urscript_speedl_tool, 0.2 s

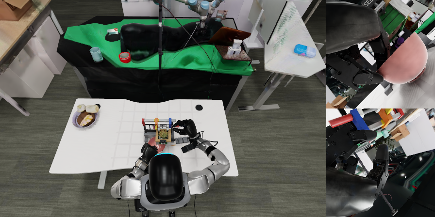R 54 876 476, -90 32 29, -20 -91 37, 16, tips -8 75 126, 1 101 124, -44 50 62. L -101 1085 432, -27 70 67, -85 15 -50, 1, tips -13 -84 122, -10 -95 122, -52 -47 58. Camera 1138, -1 82 57, 100 1 0

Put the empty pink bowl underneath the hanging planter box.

speedl(in_tool([0.000, 0.000, 0.000, 0.00, 0.00, 0.00]), a=5) # right
rq_move(199) # right
set_thumb([0.000, 0.000, 0.000]) # right
set_index([0.000, 0.000, 0.000]) # right
set_middle([0.000, 0.000, 0.000]) # right
speedl(in_tool([0.029, -0.057, -0.016, 0.00, 0.00, 0.00]), a=5) # left
rq_move(255) # left
set_thumb([0.000, 0.000, 0.000]) # left
set_index([0.000, 0.000, 0.000]) # left
set_middle([0.000, 0.000, 0.000]) # left
